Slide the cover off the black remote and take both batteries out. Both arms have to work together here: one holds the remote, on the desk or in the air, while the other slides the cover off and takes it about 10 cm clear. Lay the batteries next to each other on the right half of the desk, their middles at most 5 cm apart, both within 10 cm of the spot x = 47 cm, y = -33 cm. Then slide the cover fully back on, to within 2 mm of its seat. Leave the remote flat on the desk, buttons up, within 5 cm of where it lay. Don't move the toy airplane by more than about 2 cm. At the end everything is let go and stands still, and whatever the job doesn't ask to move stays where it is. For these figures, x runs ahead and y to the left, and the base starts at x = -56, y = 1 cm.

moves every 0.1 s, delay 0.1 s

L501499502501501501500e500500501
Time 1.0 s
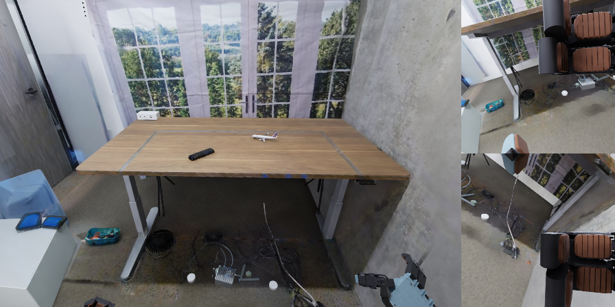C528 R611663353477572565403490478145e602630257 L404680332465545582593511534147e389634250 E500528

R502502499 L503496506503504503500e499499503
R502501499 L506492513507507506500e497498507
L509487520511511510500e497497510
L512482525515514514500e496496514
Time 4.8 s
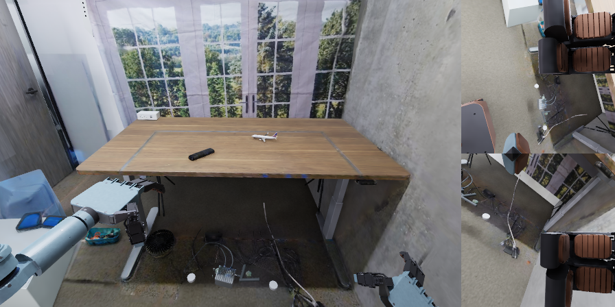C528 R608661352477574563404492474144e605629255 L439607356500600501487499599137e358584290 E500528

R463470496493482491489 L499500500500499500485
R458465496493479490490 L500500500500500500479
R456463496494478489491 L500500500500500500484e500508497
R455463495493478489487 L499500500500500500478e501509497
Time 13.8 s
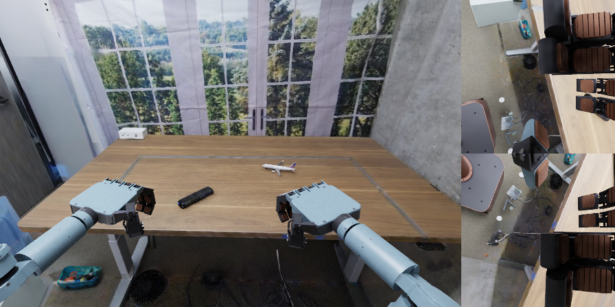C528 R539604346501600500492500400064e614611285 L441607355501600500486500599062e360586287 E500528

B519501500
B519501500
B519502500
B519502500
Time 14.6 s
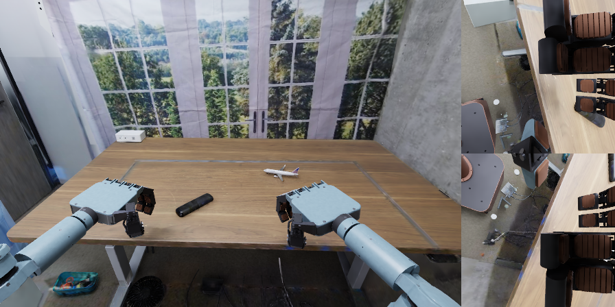C528 R539604345501600500491500400064e613611284 L441607355501600500486500599062e359585288 E500528

B518502500
B519502500
B519502500
B519502500
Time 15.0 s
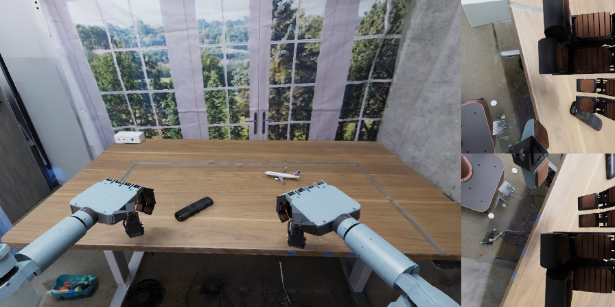C528 R537604350501600500491500400064e611611289 L439607360501600500487500599062e358585293 E500528

B519502500
B519502500
B519502500
B519502500
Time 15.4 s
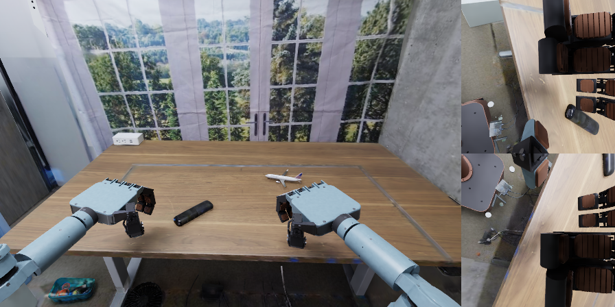C528 R537607345501600500493500400064e612613286 L439609353501600500485500599062e359588285 E500528

B519502500
B519502500
B519502500
B519502500
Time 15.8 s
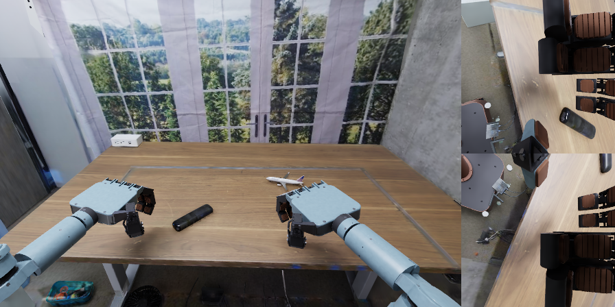C528 R536604346501600500490500400064e610611284 L438607356501600500487500599062e356585290 E500528

B519502500
B519502500
B519502500
B519502500
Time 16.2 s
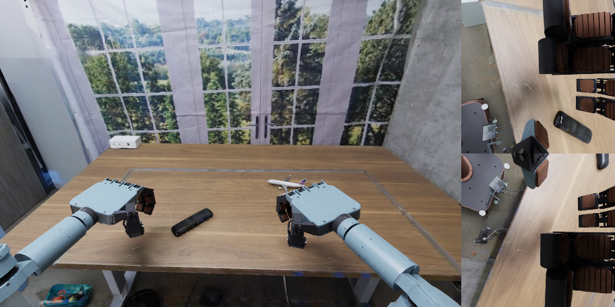C528 R539606348501600500492500400064e614613288 L441609357501600500486500599062e360588290 E500528

B519502500
B519502500
B514502500
B509501500
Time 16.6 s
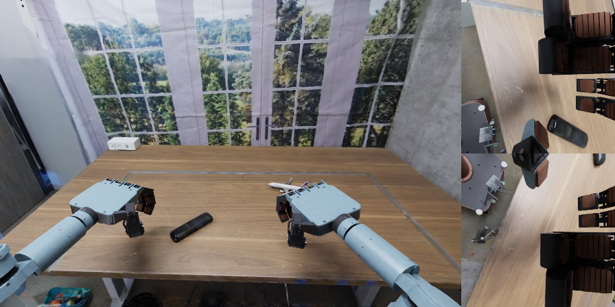C528 R538605348501600500491500400064e612612287 L440608358501600500486500599062e358587291 E500528

hold
hold
hold
hold
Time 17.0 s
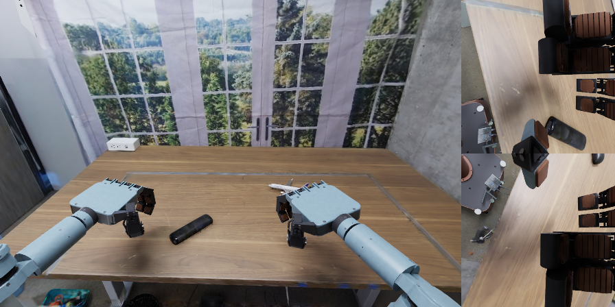C528 R538604341501600500491500400064e612611280 L440607351501600500487500599062e360586285 E500528

L507501503501495500500
L514503505502490499500
L531507509504483497500
L542511514505475497500
L550513513505475496500
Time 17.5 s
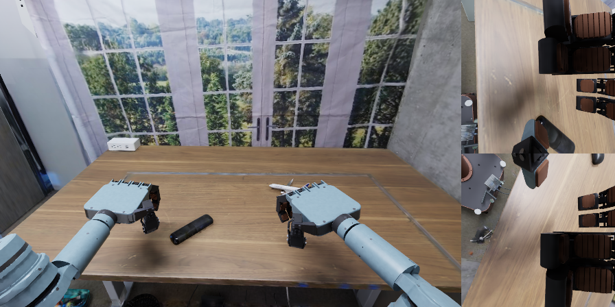C528 R538604341501600500491500400064e612611280 L449609357502600507460494592062e384597290 E500528

L549514512505475496500
L534518508503482498500
L523519504502490499500
L509516502501495500500
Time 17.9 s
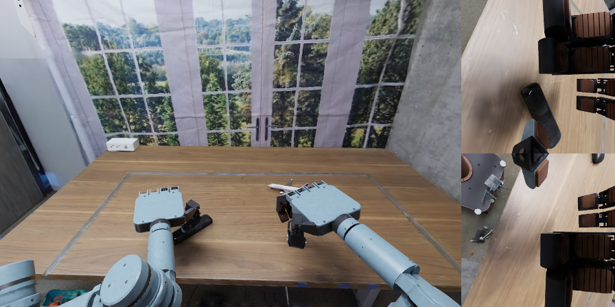C528 R538604341501600500491500400064e612611280 L463615361503599513438492578063e414605288 E500528

L503512500
L500506500
hold
hold
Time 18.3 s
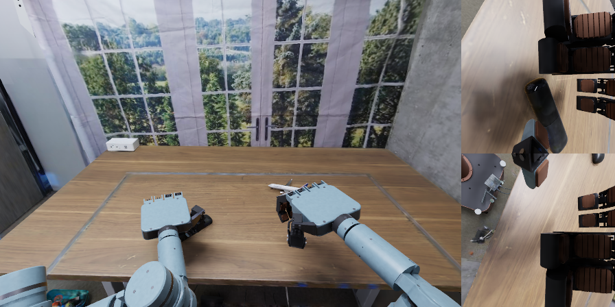C528 R538604341501600500491500400064e612611280 L464619361503599513436492576063e418607286 E500528

hold
L498503500
L495506499
L492512498
L490517498499499500500
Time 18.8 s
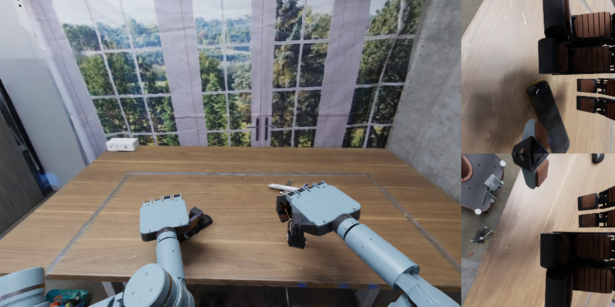C528 R538604341501600500491500400064e612611280 L462622361503599513435492576063e417608285 E500528

L492518498
L496517498
L499515499
L500512499
